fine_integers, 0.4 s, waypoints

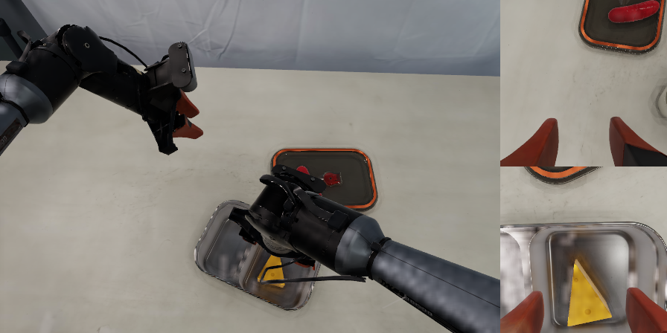R 235 -42 104, 14 -8 -99, -37 -93 2, 60. L 416 119 187, 21 -51 -83, -96 -26 -8, 37. Camera 64 2 648, 50 2 -86, 5 -100 0
23488,-4203,10443,30249,-5855,2350,5962,41614,11916,18722,21680,-17058,7244,3725

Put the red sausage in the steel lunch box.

31245,-7129,10290,30950,546,1032,6036,41462,11714,18511,21600,-16824,7194,3784
